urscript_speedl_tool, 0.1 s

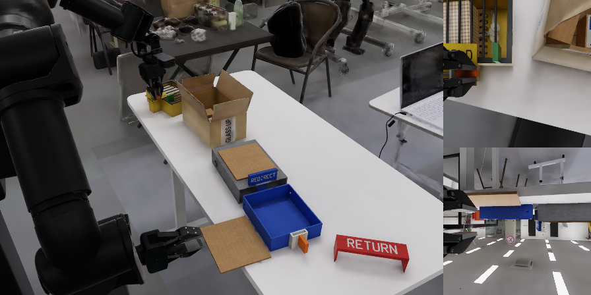R -64 708 669, 93 -1 37, -1 -100 0, 31. L -245 685 1367, 6 100 -7, -75 -1 -66, 12. Camera 761, 0 56 83, 100 0 0

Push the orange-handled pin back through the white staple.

speedl(in_tool([0.000, 0.000, 0.000, 0.00, 0.00, 0.00]), a=5) # right
rq_move(183) # right
speedl(in_tool([0.005, 0.000, 0.001, 0.00, 0.00, 0.00]), a=5) # left
rq_move(227) # left
